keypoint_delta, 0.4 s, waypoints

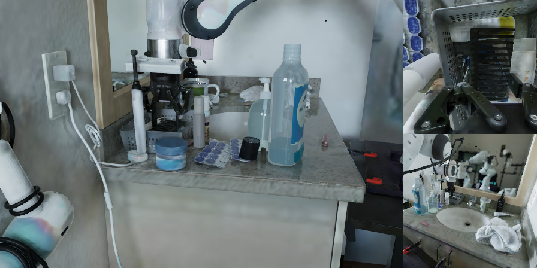R -91 268 952, -1 100 -3, -96 0 28, 61. Camera 315, 0 29 96, 100 0 0

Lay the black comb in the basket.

R500500500490500503511500497
